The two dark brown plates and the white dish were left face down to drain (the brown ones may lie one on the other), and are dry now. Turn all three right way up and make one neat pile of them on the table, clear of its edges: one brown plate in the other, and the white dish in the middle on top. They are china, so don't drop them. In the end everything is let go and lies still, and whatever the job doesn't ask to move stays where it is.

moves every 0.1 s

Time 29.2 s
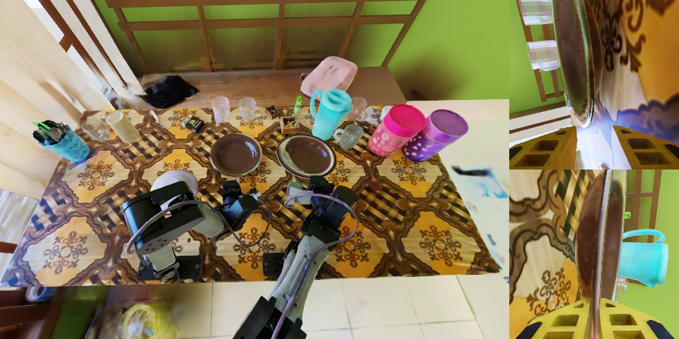C561 R547658332497539592503408539004 L476683339488535593502594465024

R500495501 L499497501
R500496501
hold
L502499500
L502499500
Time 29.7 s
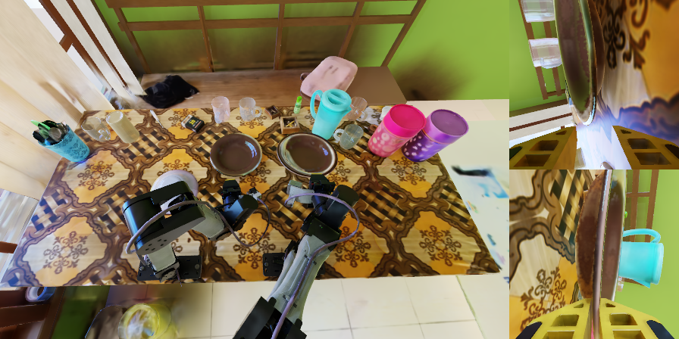C561 R548657333497538593502407538004 L476683339487535593502594465024

L502499500
hold
hold
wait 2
R495501502500498500498 L495494500499499496500
R491501504500496500498 L489488500497498494500
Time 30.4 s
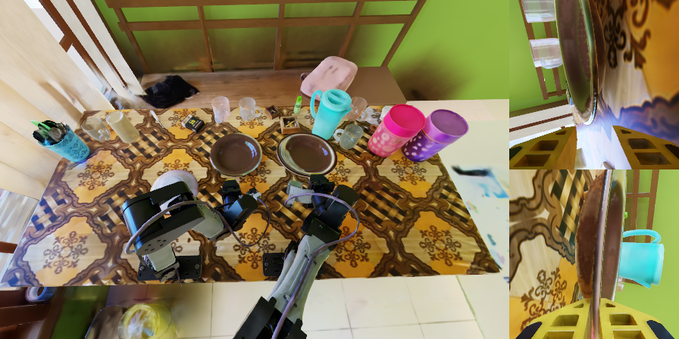C561 R547657333496538592502408538004 L476682339488535593502594465024

R485501508501493500498 L480478499495497489507
R482501511501491499498 L472473499493496486507
R483499512502492499498 L470477497491496487500
R481497514503491498498 L469483495487496487505
R480495516504490498498 L469488494484496486505
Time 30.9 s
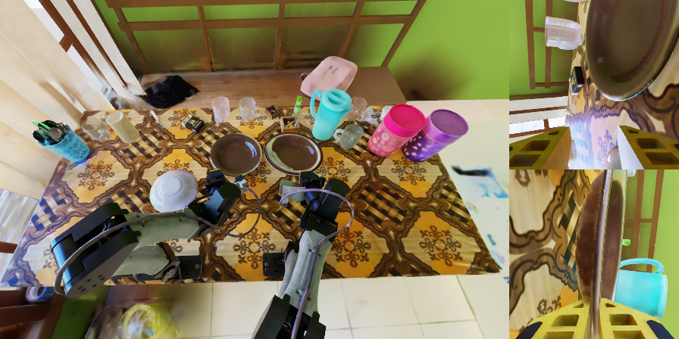C561 R538659337482540590497408540004 L465668340489540591524590464033

R485494514504493498498 L476496494485497490500
R484493516505492498498 L482495495486495487505
R481493517505491498498 L485497497486494485505
R475493520505488498498 L484496499486489482508
R472493520506488498498 L486494500488487480506
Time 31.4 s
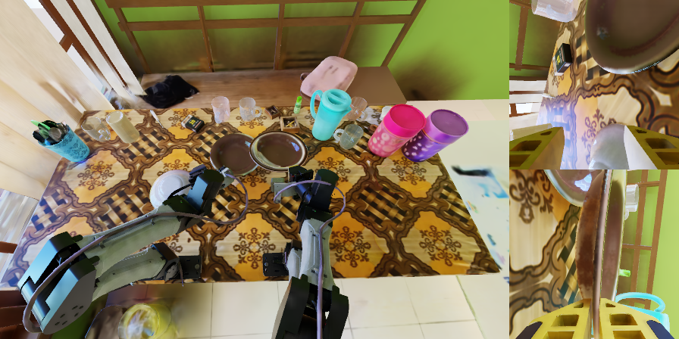C561 R528661342468541585491409540004 L456664340487553584543579456042

R471495520506488498498 L489497500488486479508
R471497519506488498498 L488499499488485479505
R471499519506489498498 L487498499488485478508
R470500519506490498498 L489496499489485478506
R468501518507490499498 L489495499489484477508
